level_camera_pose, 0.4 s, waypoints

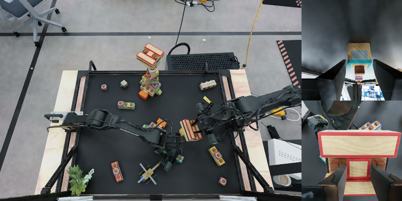R 205 823 226, -68 72 -18, -25 0 97, 31. L 144 975 114, 54 78 -31, 50 0 87, 38. Camera 1010, 0 91 41, 100 0 0
R551706307432572482475500597031 L536744279554578469550500587038

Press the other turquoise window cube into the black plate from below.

R551706307432572482475501597000 L535742279554578468550500587038
